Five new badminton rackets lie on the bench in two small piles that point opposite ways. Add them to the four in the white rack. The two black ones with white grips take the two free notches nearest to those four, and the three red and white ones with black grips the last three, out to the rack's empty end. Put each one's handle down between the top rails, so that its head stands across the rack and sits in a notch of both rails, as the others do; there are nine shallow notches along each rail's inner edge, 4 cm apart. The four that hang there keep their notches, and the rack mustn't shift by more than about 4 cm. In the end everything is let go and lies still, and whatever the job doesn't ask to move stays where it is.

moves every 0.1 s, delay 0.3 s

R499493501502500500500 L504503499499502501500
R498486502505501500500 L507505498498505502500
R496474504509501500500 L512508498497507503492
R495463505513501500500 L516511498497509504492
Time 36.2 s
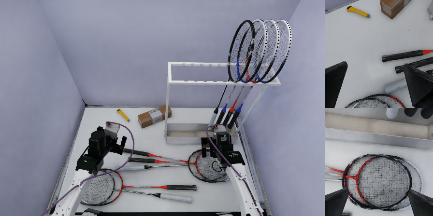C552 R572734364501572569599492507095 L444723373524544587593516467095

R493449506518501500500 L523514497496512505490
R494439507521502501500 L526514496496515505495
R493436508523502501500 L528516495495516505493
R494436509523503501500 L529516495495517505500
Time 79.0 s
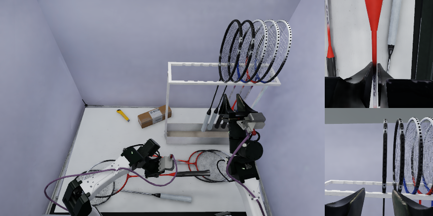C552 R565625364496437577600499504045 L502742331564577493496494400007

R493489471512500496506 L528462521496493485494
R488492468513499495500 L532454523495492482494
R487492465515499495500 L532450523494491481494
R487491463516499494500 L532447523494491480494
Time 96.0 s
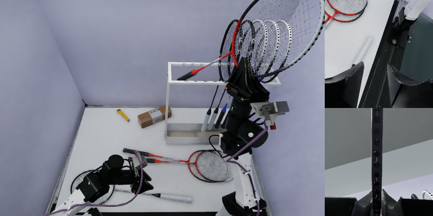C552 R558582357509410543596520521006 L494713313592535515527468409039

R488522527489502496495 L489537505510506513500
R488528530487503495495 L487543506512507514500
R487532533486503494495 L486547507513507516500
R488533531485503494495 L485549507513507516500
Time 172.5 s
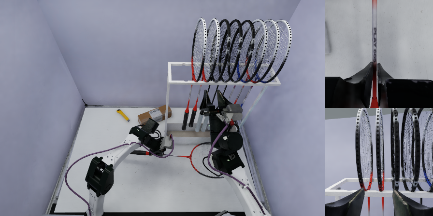C552 R549629370496441581600504508048 L508748362573567490486500401007

R507479452516500503507 L513424509516499477494
R506481455514499503500 L511427509516499478494
R509477449516500504500 L512416508518500476494
R515474458515502505500 L510425508517501479494
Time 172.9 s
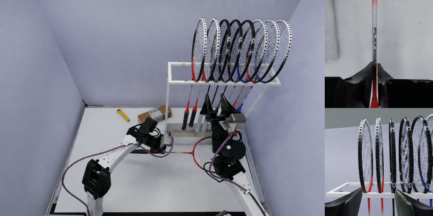C552 R548628364494436577599503510055 L510742363579562493489503401007

R511480455515501504500 L512421508517501477494
R510482452515501504500 L512415508518500475494
R510484458513501504500 L510420507517500477494
R513482465511502505500 L506427505517501480494
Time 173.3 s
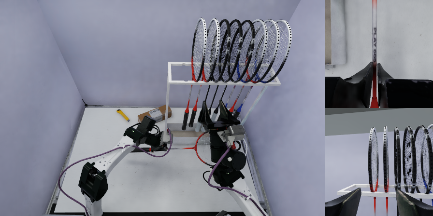C552 R547627356493430571599501511055 L513734363584553497492508401007

R516480463513503505500 L506422504518501479494
R510484457513501505500 L507416504519501477494
R509486460512500504500 L506421503518501479494
R515484467510501505500 L503427502518501481494
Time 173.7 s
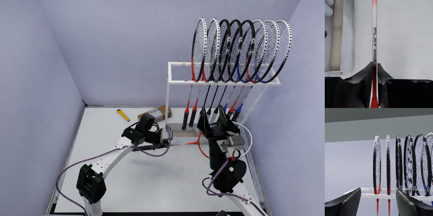C552 R545626350493426567599501511055 L516726364589545500495511401007

R518483465511503505500 L503421500519501480494
R515486470509502505500 L502428500518501482494
R510488463511501504500 L504417499519501479494
R514488469509501505500 L502423498519502481494
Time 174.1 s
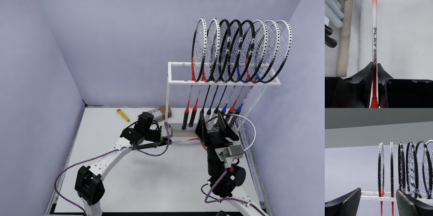C552 R543626343492422562599500513055 L518719366593536503498514401007

R512489463510501505500 L503414497520501478494
R516487469509501505500 L501421496519502480494
R517488474508501505500 L499427495518502483494
R517488471509502505500 L500420493520502481494
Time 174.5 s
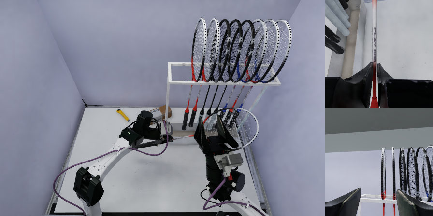C552 R541626338491419558599499514055 L520714367595530505500517401007

R515490474507501504500 L498426493519501483494
R514491478506501504500 L497428493519501484494
R515490473507501504500 L497419492521501481494
R515491476507501505500 L496424492520501482494
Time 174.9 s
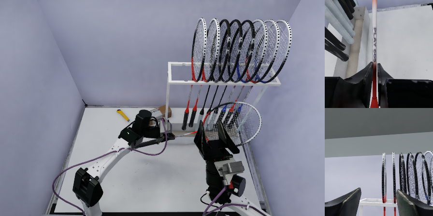C552 R539625333491417554599499515055 L522708367597523506502518402007

R514492479506500504500 L496429492519501484494
R515491475507501504500 L496420490520501481494
R514491477506501504500 L495425490519501483494
R514492479506500504500 L494428490519501484494
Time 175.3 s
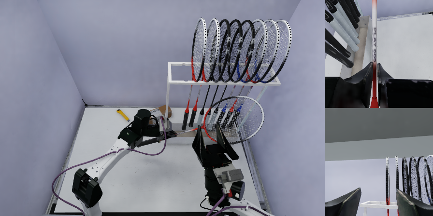C552 R538625329490415551599498516055 L523703368598516507503521402007

R514492476507501504500 L494419488521501481494
R514493479506501504500 L493422488520501482494
R513493481505500504500 L492426488520501483494
R512492477507501504500 L492417485521501481494
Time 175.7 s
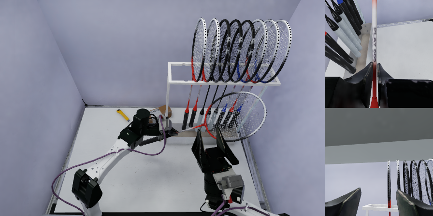C552 R537624325490413548599498517055 L524698368599510507505523403007

R512492480506501504500 L490422486521500482494
R511493482505500503500 L490426486520500484494
R511492477507500503500 L489418483521500481494
R510493481506500503500 L489423484520500482494
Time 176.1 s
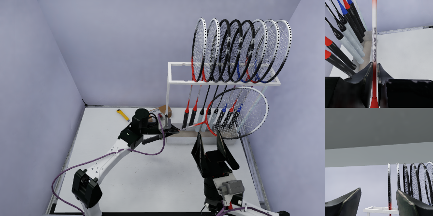C552 R537623320490411546598499518055 L526694368600504507505525403007

R510494483505500503500 L488426484520500483494
R506493480506500502500 L487418481522500480494
R506493482506500502500 L486423482521500482494
R506493484505499502500 L486427482520499484494
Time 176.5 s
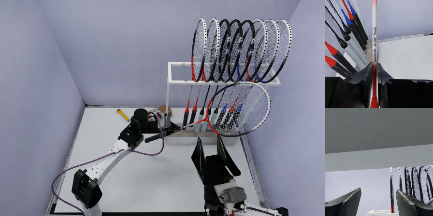C552 R537623317491410543598499519055 L527689367600498506506527404007

R506492481506500502500 L485419479521500481494
R507492482506499503500 L485423480520499482494
R509492483506499503500 L484426481520499483494
R513492490505501503500 L483432482519498485494
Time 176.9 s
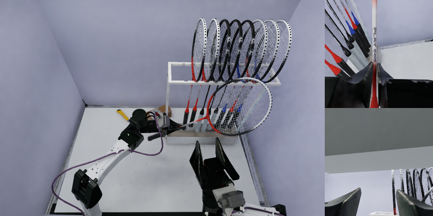C552 R535623314490410542598498520055 L527684367600492505507530405007

R511491485505500503500 L482422478520499481494
R509491485505499503500 L482425479520499482494
R510491486505499503500 L482428480519499483494
R511489484506499504500 L481420476521499480494
